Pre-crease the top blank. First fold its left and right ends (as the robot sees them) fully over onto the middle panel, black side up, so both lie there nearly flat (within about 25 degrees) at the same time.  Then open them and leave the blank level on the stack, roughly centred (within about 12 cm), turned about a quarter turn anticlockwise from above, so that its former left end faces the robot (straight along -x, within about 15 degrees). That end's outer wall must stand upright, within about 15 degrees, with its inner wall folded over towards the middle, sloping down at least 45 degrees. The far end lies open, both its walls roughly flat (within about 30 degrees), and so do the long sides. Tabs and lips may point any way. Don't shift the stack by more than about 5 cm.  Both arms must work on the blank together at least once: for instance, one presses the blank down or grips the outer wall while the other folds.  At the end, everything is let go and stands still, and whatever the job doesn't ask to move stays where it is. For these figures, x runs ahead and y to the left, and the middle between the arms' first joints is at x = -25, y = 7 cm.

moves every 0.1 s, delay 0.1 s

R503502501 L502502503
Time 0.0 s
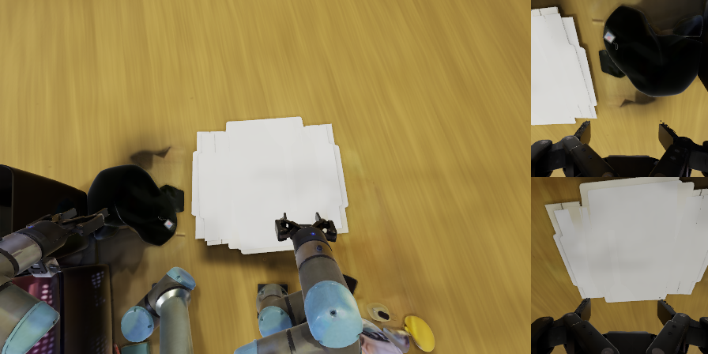C578 R524649258501587549400500501087 L373651261502587549400501502088

R505504502499500501500 L503504505499500499500
R513511504498499501500 L508510512498500498500
R518516506496499502500 L511514517497500498500
R528523508495498503493 L518520526495500497493
R532528510494498504493 L520525530494500496493
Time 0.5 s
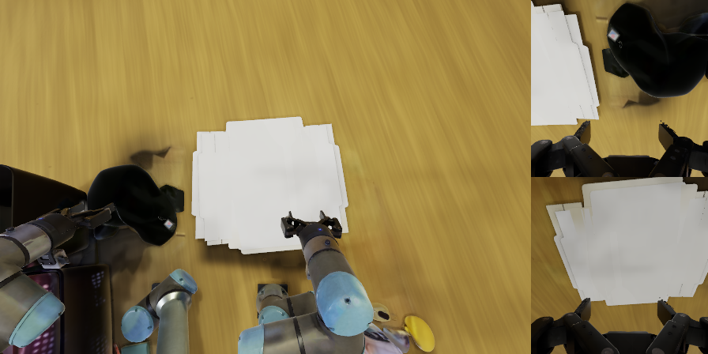C578 R528652259499588547400499501087 L376654265504588547400503502088

R541536512493497504488 L526532538493500495488
R545542514491497505495 L529536543492500495495
R548547515491497506490 L531541545491500494490
R547546515491497506495 L530542545491500494495
R545548514491497505490 L529544543492500494490
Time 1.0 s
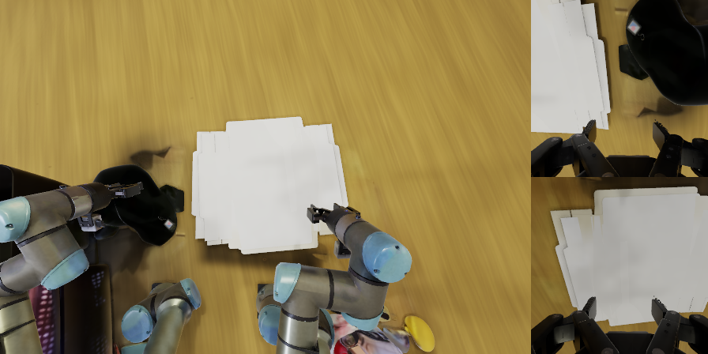C578 R549671265489593534401490497073 L389670284511593535401512501073

R544549514491497505495 L529545543492500494495
R542551513491497505490 L528546541492500494490
R541552513491497506494 L528547540491500494494
R538554512491497506489 L527550538491500494489
R537556511491497506494 L525552537491500494494
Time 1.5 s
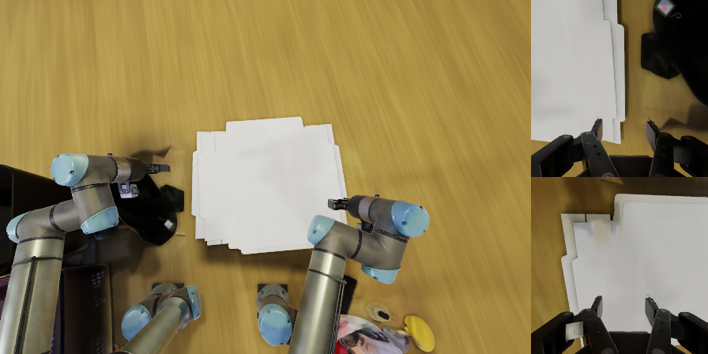C578 R567692270481596521402482494060 L401689301520595524402520499060

R534557510491497505489 L524554535492500494489
R532558510491497505495 L523555534492500494495
R528559509492497506490 L521556530492500494490
R526559508492497506495 L519557527492500494495
R521555506492497505491 L515553522493500495492
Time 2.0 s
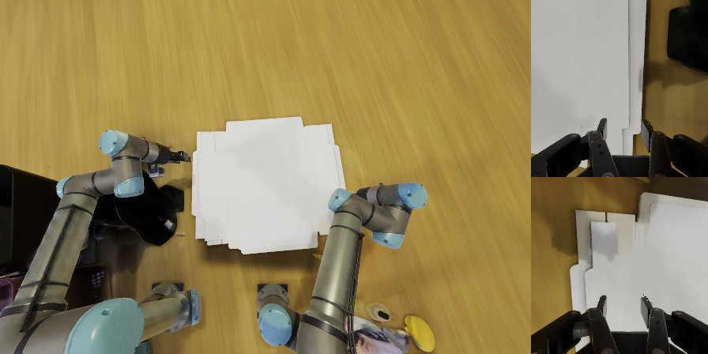C578 R582718275472596507404472493048 L412714317529595511404529495048

R518550505493497504500 L513549519493500495500
R514543504496498502500 L510542514496500497500
R512538503 L508538512
R508530502 L506530508
R506526501 L505526506
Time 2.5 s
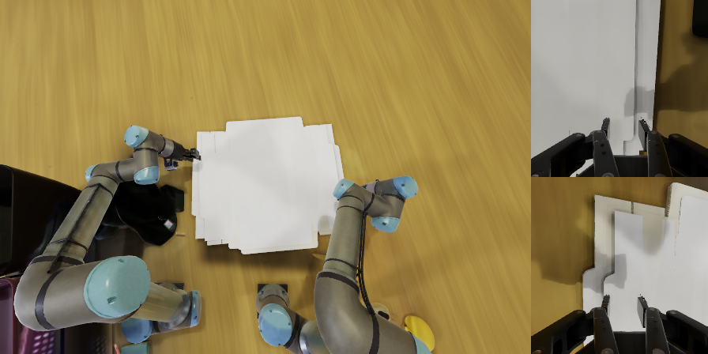C578 R590741277466594497406466492039 L418737325534594503406534493040

R503518501 L503517503
R502513500 L502513502
R501506499 L501506500
R501503499 L501504500
hold
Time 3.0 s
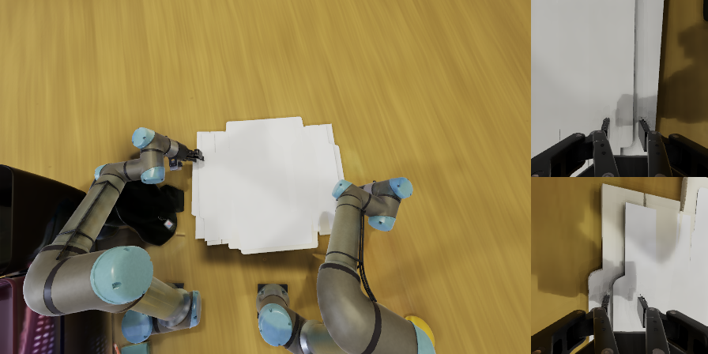C578 R592748278466594497406466492039 L419743327534594503406534493040

hold
R500503500 L502504500
R499505499499500501500 L503507500
R498507500 L504508500
R498506500 L504508499
R498504501 L504506500
R497502500 L504504500
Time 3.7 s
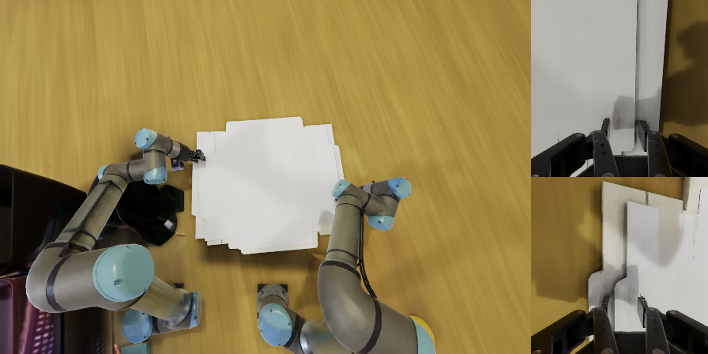C578 R591750277466594497406465493039 L421746327534594503406534493040

R495501500 L504501500
R494499500 L505501500
R495497500 L504500500
R497496501 L503498500
R498493501500500502500 L503494501500500499500
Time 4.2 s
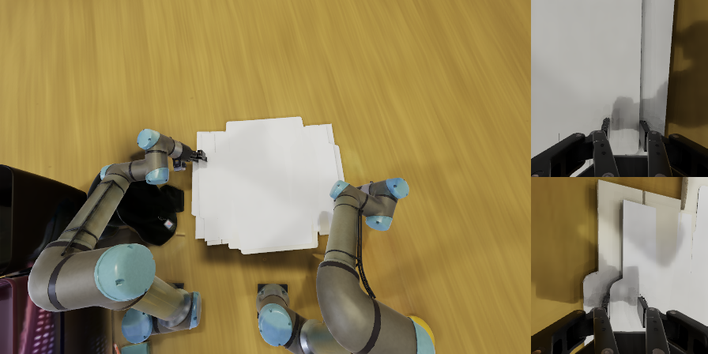C578 R590750277465594496407465493039 L422746327534594503406534493041

R497490501500500504500 L503491501500500497500
R496483501500500508500 L505486501501500492500
R496479501500500511500 L504483500501500488500
R493474501499500514500 L505479501502500485500
R490473500499500516500 L507478501501500484500
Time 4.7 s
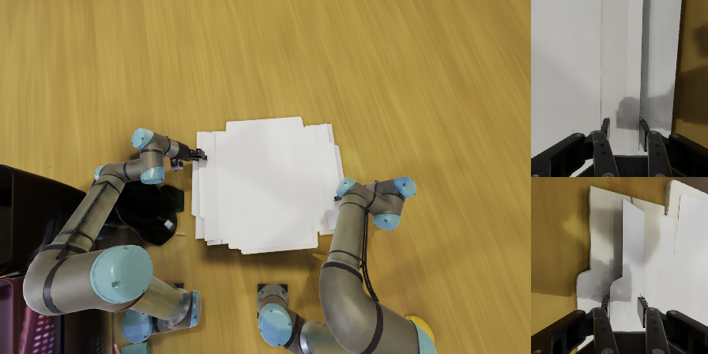C578 R588745277457590496410457493040 L424742327542591503410542493041

R491478500499500515500 L507481501502500485500
R494485500499501514500 L506485500501500486500
R500493501499500510500 L500491500501500490500
R504496501499500508500 L495495500501500493500
R506503501500500505500 L493504500501500496500
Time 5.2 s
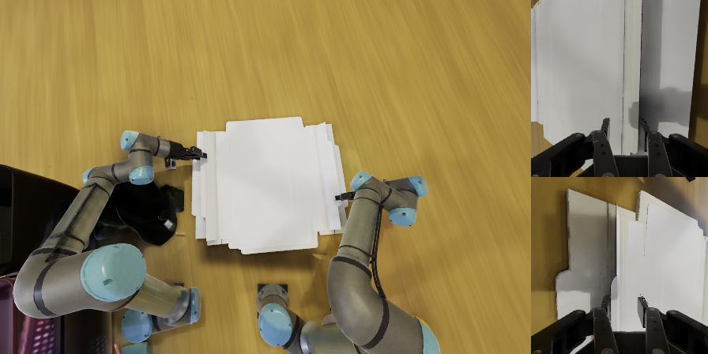C578 R585737277438578495422438494040 L427734327562579505422562494041

R505508501500500503500 L494509499500500496500
R498512500 L502513500
R492511500 L508513501
R486503499 L513504501
R486492500 L514495501
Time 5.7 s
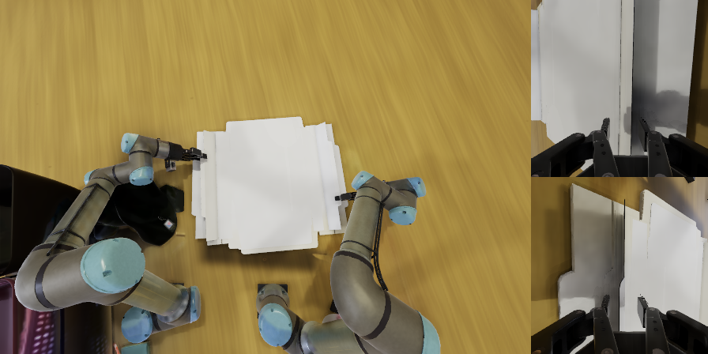C578 R585741277435575494425434494040 L427738327565575505425566494041

R487486500500500500490 L512488501500500500489
R488486500500500500490 L511486502501500500489
R493492500500500500468 L506492501500500500468
R497498501500501500477 L503498501500500500477
R500501501500501500479 L500501500500500500479
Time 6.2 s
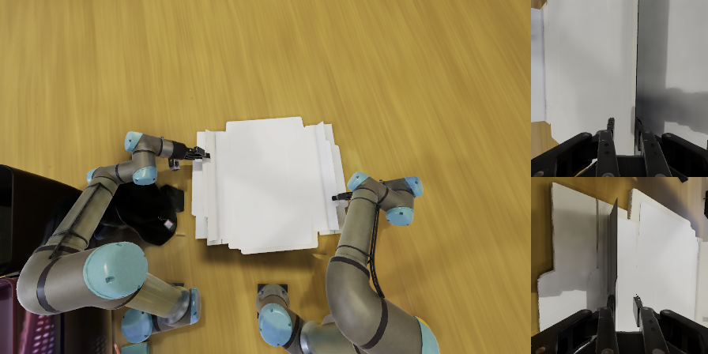C578 R580736276435576494425434494020 L431734328565575505425566494020

R499501500
R501499500 L499500499
R502497500 L497497500
R503496501 L497496500
R503497501 L496496501
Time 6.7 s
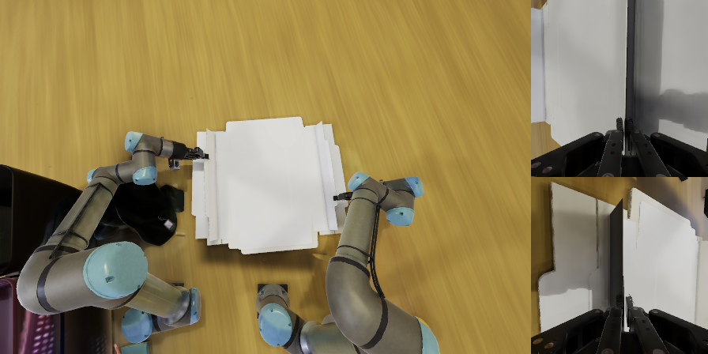C578 R581736277435575494425434495007 L431735327566575505425566494007

R502498501500500500493 L497497501500500500493
R501499500500500500493 L498498501500500500493
R500499500500500500493 L499498500500500500494
hold
hold
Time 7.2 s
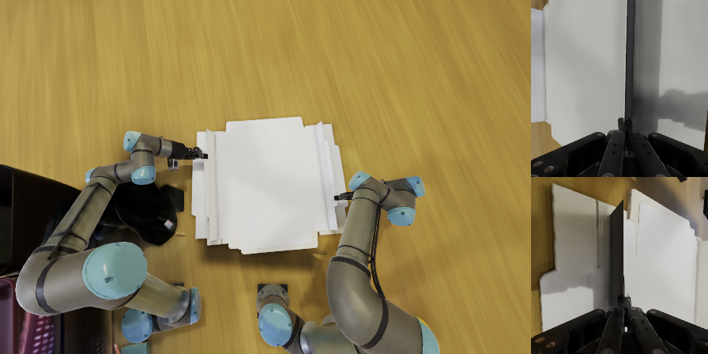C578 R581736277435575494425434495002 L431734327566575505425566494003

hold
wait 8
R499496500501499499498 L502496501501500502497
R498492500 L503492502
R494485499501499495498 L509486502500500506497
R490482499501500492497 L513483501499500509497
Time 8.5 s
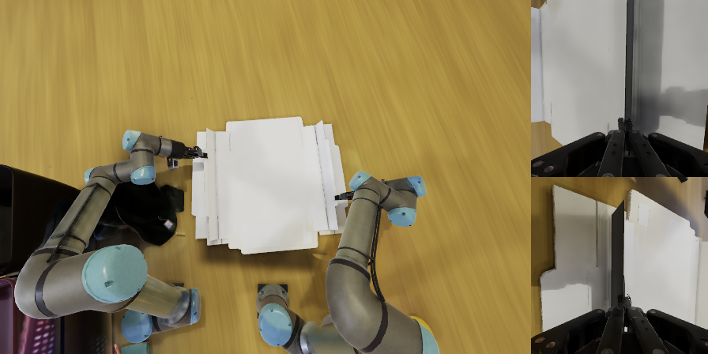C578 R581733277436576495424436494002 L431732328564577505423564494003

R482476498501500487498 L522478501499500513497
R477474498501500485498 L527476502499500515497
R468475497501500482498 L535477503498500517497
R464478497502500481498 L538480503498500519497
R457484496502500479498 L541487503498500521497
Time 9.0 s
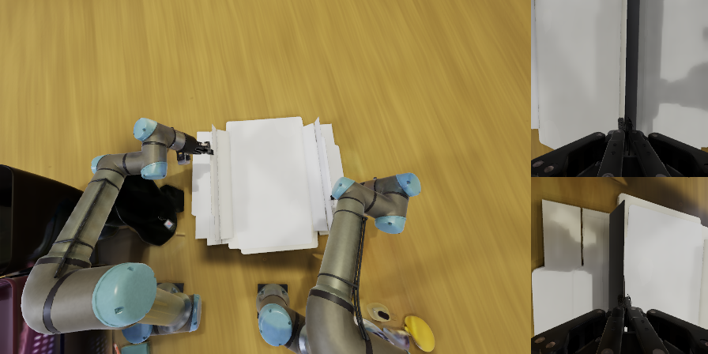C578 R571722276455589496411454493002 L442722329545589504411545493003

R456488496502500477498 L542492503498500523497
R453496495502500477498 L544499503498500523497
R453500495502500478498 L545502503498500522497
R454507495502500481498 L544510502498500519497
R455511496501500483498 L543514503498500517497
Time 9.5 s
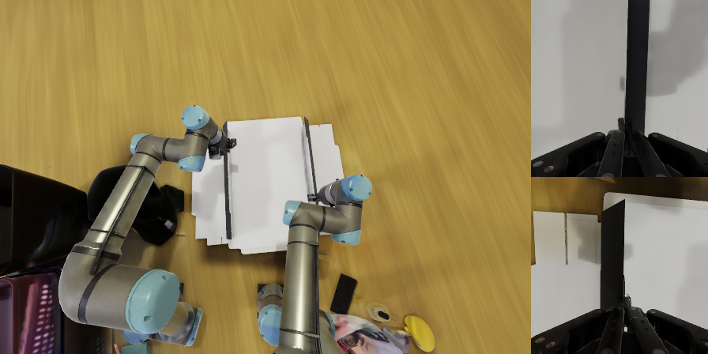C578 R551719274488599499401488492002 L461719330511599502401511493003

R458519496501500487498 L541521502498500513497
R460523496500500490498 L541524503499500510497
R465529496500500492498 L536529502499500508497
R468531496500500492498 L533532502499500508497
R474534497500499493498 L527535501499500507497
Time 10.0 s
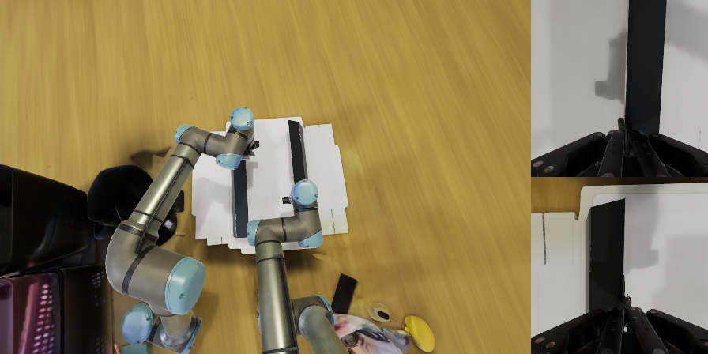C578 R533728273507600501401507492002 L479728332492600500401492492003

R478533497500499493498 L523535501499500507497
R484532497500500494497 L517534500499500506497
R486530497500500495497 L514532500499500505497
R491525497 L509526500
R494520498 L507521500
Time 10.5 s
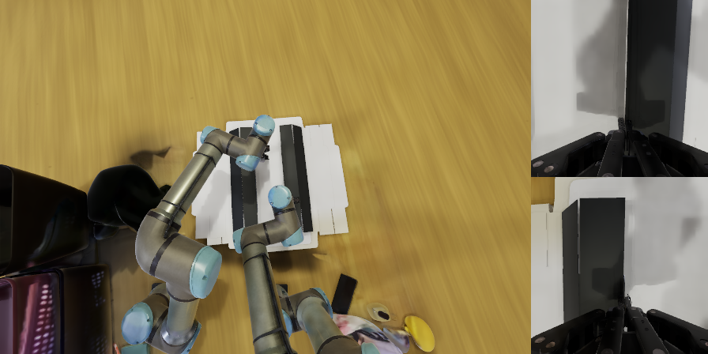C578 R525740273516599502402517492002 L487740332483599499402483492003

R497515498 L504515500
R498512498 L503512500
R499507498 L501508499
R500504498 L501506499
R500503498 L501504499
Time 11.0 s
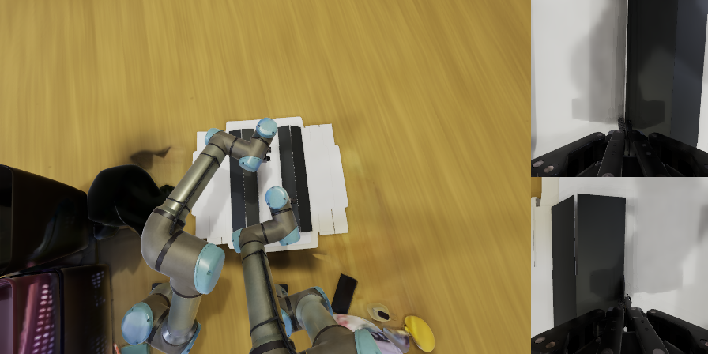C578 R523746273517599502402517491002 L489746333483598499402483493003

R500503498 L501503499
R500502498 L501503499
R500501498 L501503499
R500501498 L500502499
hold
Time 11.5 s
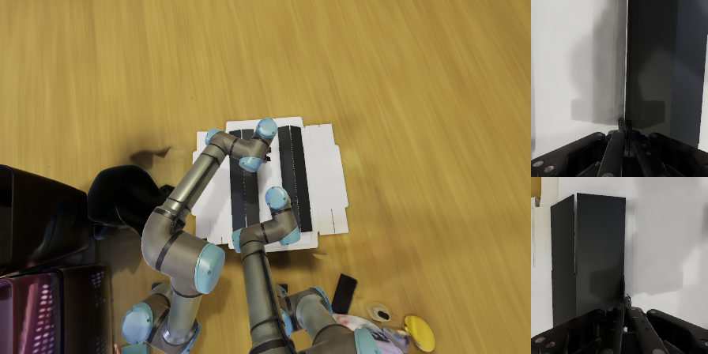C578 R523747272517598501402517491003 L489747332483598499402483493003

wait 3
R499502499 L501501500
R498503499 L502503500
R497504499 L502504499
R497504499500501500497 L502503500
R498503500 L502502499
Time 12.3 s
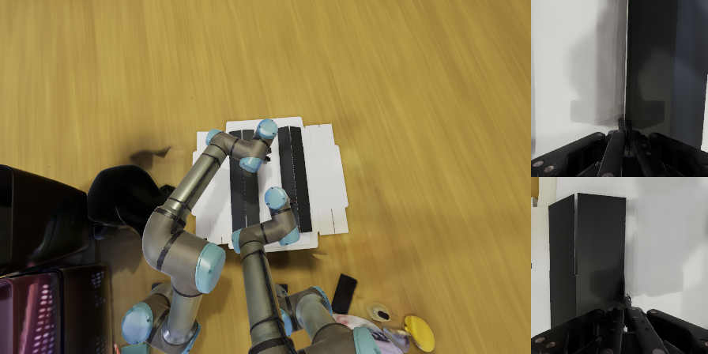C578 R522747272517598501402517491003 L489748332482598499402482493003

R498502500 L502502499
L502501500
hold
hold
hold
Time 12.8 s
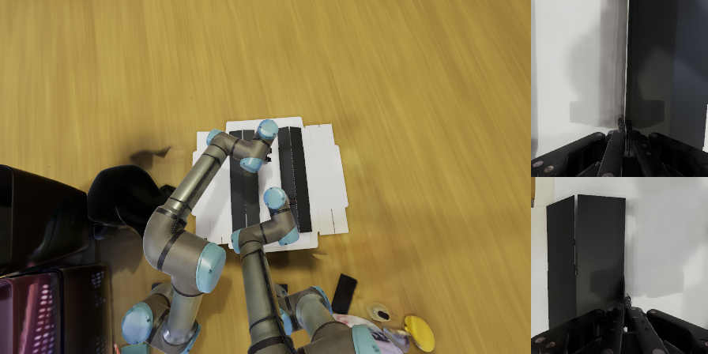C578 R522748272517598501402517492002 L490749332482598499402482492003

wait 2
L501500499
R500500501
R499500501 L502500499
hold
R499499502
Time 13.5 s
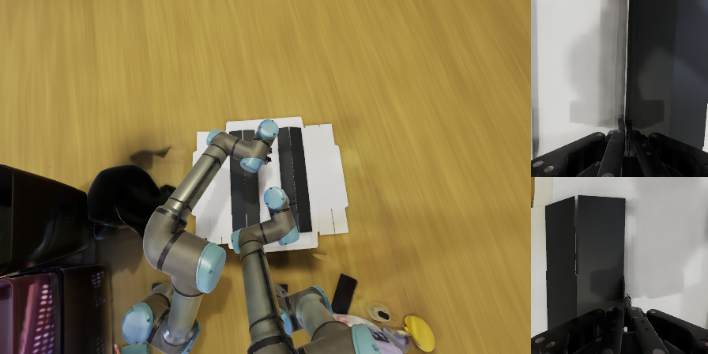C578 R521748272517598501402517492002 L490748332482598499402482492003

hold
hold
hold
hold
R503497502501500497498 L498498498498500503497
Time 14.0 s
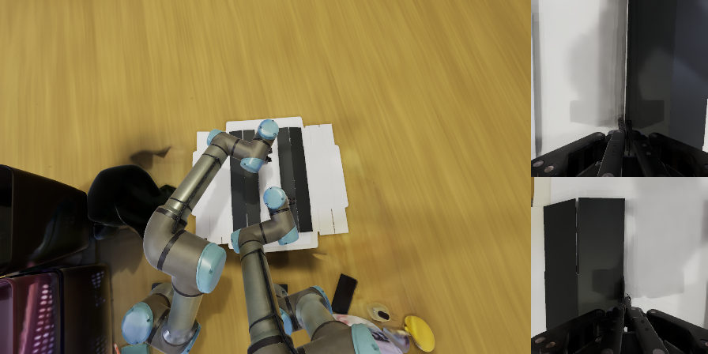C578 R521748272517598501402517492002 L490748332483598499402483492003

R505495502502500494498 L495496498498500506497
R508486502502500492498 L492489498498500507497
R509480501501500493498 L490482498499500506497
R515470503500499497497 L485471498500498502497
R519465505500497501497 L480463497501496499497
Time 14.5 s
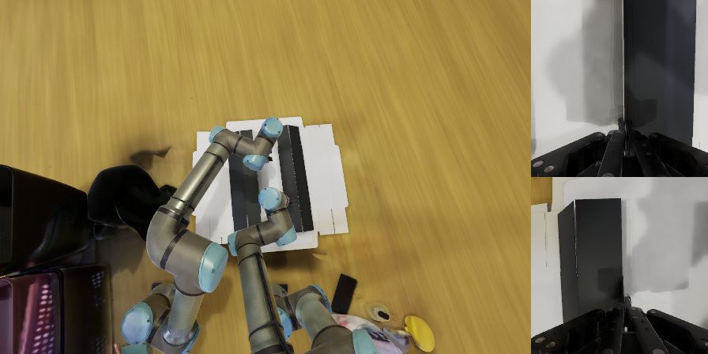C578 R524744273525597502404525492003 L488745331475597497403475493003

R531461509500492505497 L470460490501492495497
R538461512499489507497 L464462485501489494497
R549465519498483508497 L459465472502483492497
R552468524498480508497 L460468463502480492497
R553476531498475506497 L464474446502475493497
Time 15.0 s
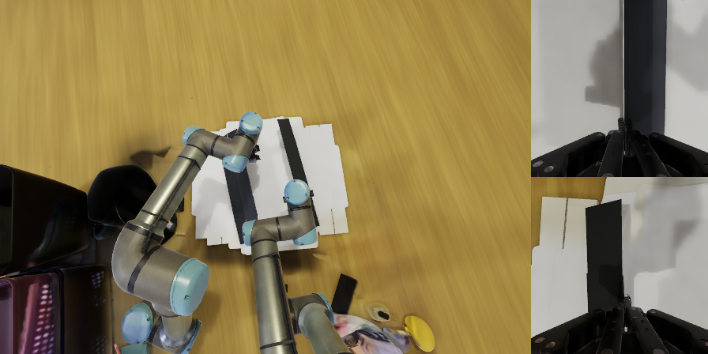C578 R540727278516599504405517475002 L473728324484599495404483476003

R549481535498473505497 L471478438502472495497
R541487540498471504497 L479484428503470496497
R535489543497471504497 L484487426503471497497
R525492546497471503497 L493491421503471497497
R520493547497471503497 L500492419503471497497
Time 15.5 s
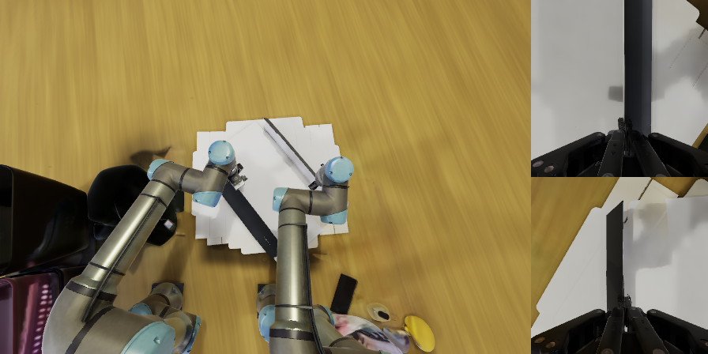C578 R560719296506600506424509436003 L462720293494600494424491436003

R509494548497471502498 L511495417503471498497
R503494550497471502498 L517496418503471498497
R492495553497471501498 L526498422502470499497
R485496555497470501498 L531499426503470499497
R477498554498473501498 L534501437502473499497
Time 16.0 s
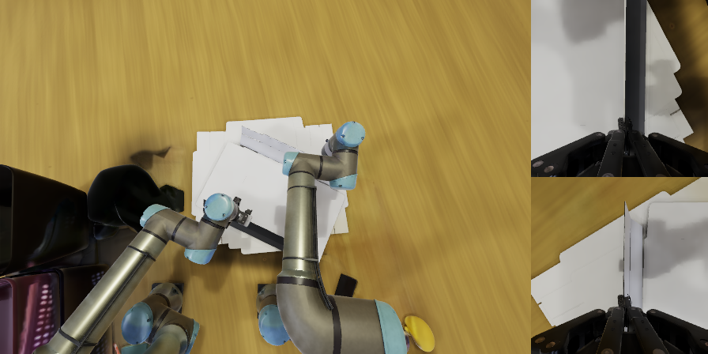C578 R562716319501600503461503408002 L469718256499600496461496408003

R475499552498475501498 L534501444503476499497
R474502549499481500498 L530502457502481499497
R476504547499484500498 L527502464502484500497
R482510545500490500498 L518503475502490500497
R488515547501492500498 L513502480502493500497
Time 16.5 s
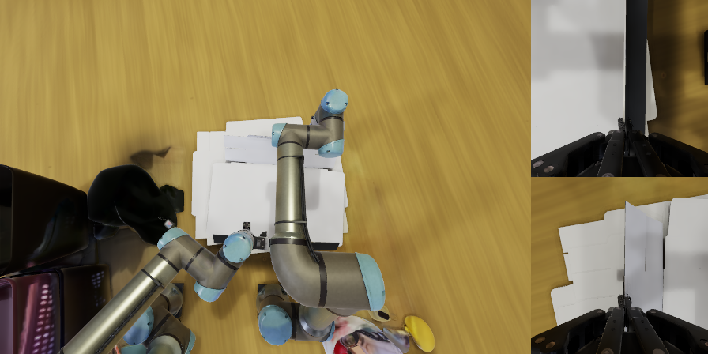C578 R551717343500600501493501400002 L483719234501600500494500400003

R495525544503496500498 L505502487502497500497
R498532542505498500498 L502500491
R501536536505500500498 L499500497
R501535532505500500498 L499500501
R501530531 L499500510
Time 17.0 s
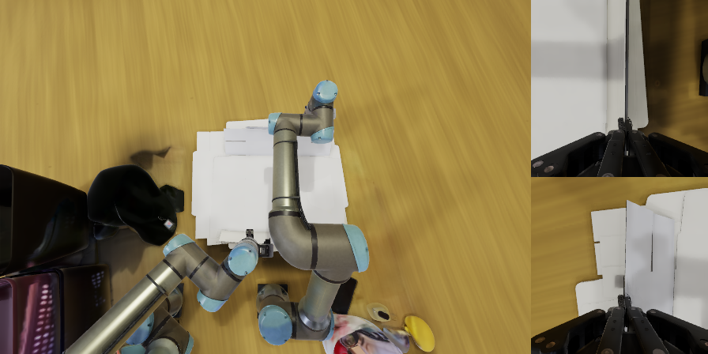C578 R549729362499600507498507400002 L485720229501600502498502400003

R501525532 L499500519
R501523530 L499501520
R501525524 L499503516
R500524516 L499505509
R500521512 L500505507
